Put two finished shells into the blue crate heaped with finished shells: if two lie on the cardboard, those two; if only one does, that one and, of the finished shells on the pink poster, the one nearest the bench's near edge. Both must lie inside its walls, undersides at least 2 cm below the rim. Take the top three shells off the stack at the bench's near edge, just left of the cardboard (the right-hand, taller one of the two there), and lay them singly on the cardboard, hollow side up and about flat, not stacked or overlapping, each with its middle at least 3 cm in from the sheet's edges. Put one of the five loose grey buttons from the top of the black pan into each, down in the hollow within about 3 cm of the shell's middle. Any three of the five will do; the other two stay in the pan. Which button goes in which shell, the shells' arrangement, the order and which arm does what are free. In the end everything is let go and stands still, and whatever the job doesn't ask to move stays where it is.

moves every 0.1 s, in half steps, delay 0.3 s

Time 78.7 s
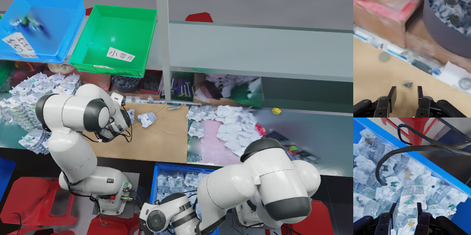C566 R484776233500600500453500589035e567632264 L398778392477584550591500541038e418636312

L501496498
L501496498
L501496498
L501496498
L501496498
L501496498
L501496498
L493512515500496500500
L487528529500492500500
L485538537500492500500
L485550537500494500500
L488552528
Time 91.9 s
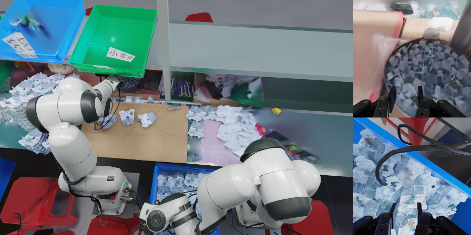C566 R484776233500600500454500589035e567632264 L400759428499569573600500501038e409638316

L503546560
L505546550
L506544541
L506536529
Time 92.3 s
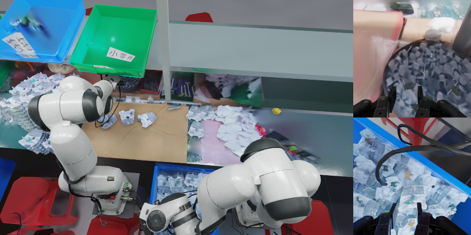C566 R484776233500600500454500589035e567632264 L400760433498569572600501502038e410640318

L504526524
L505520522
L505516522
L505516522
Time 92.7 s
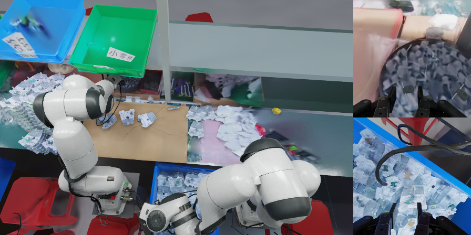C566 R484776233500600500454500589035e567632264 L400764435498570572600501501038e410643322

L506516520
L505516519
L501514514
L498510508503498499462
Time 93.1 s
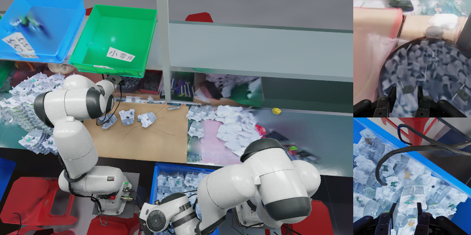C566 R484776233500600500454500589035e567632264 L400764436498570572600501501038e410644323

L496508502501498498462
L495508497498498499464e486502501
L499510495497500501477e487500499
L498502492497502501477
